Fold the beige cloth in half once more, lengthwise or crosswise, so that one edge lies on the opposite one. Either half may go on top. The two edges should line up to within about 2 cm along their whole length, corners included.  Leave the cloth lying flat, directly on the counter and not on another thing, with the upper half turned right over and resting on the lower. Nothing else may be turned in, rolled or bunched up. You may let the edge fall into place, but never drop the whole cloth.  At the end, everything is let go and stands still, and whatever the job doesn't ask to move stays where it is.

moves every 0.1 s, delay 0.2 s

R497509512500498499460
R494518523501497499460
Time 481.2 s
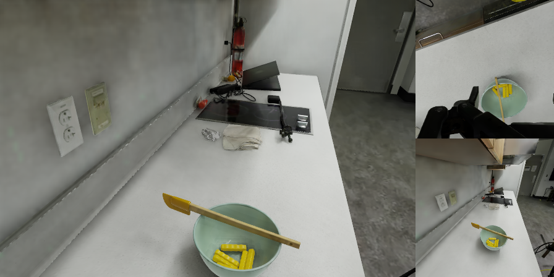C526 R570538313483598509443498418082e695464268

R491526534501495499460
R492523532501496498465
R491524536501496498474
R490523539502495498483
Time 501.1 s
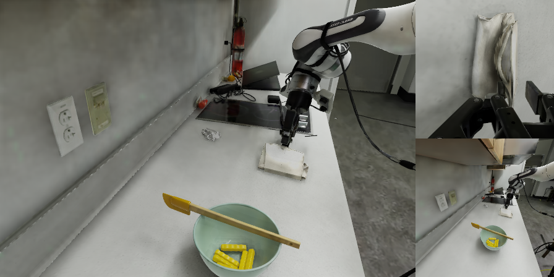C526 R560601436469577444462436433027e629513370

R507454508511498493500
R506469500507498494500
R507488496503498496500
R507503496501499497500
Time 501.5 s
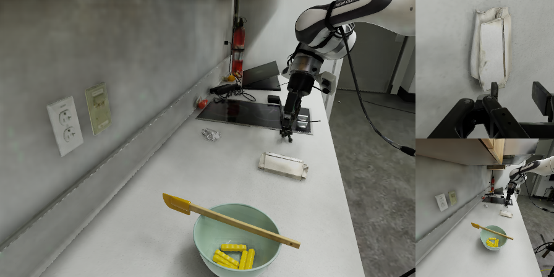C526 R560588441471583452460444427042e628505368

R508509498
R507507499
R504502500
R502498501
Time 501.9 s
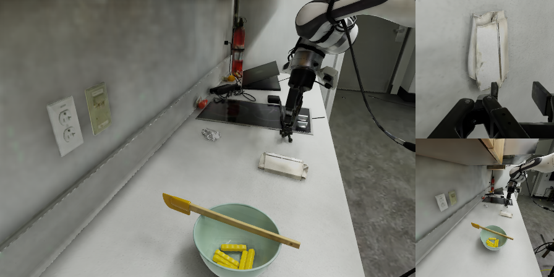C526 R561587440473584453459446427042e628501366

R500496501
R499496501
R499497500
hold
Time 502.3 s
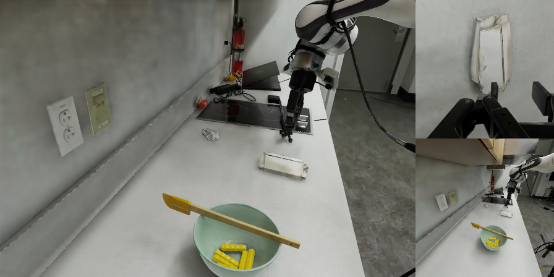C526 R562587440475585453458447426042e628500366

hold
hold
hold
hold
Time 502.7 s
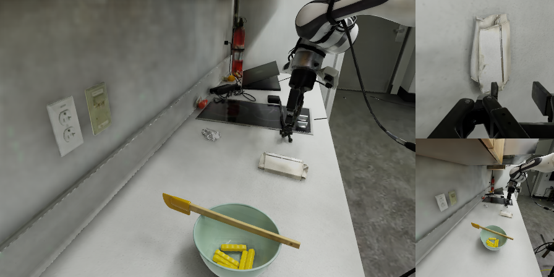C526 R562587440475585454459447426042e628500366

hold
hold
hold
hold
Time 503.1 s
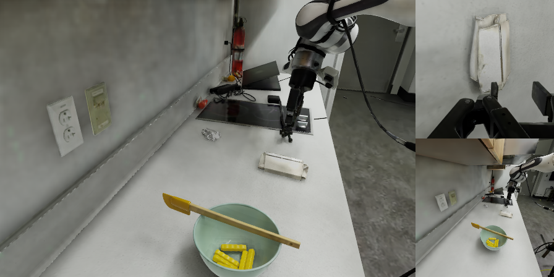C526 R562587440474585454459447426042e629500366

hold
hold
hold
hold
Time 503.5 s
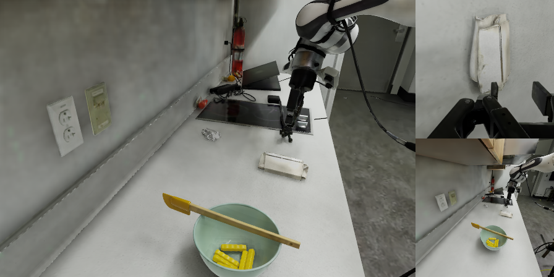C526 R562587440474585453459447426042e629500366

hold
hold
hold
hold
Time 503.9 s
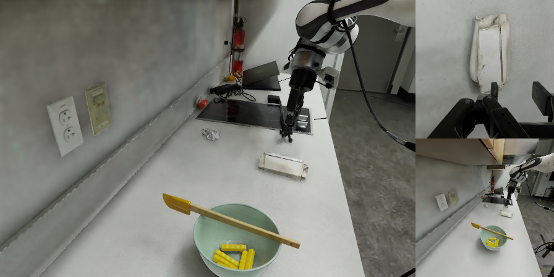C526 R562587440474585453459447426042e629500366

hold
hold
hold
hold
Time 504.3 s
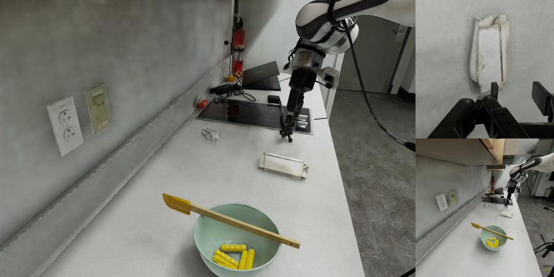C526 R562587440474585453459447426042e629500366

done
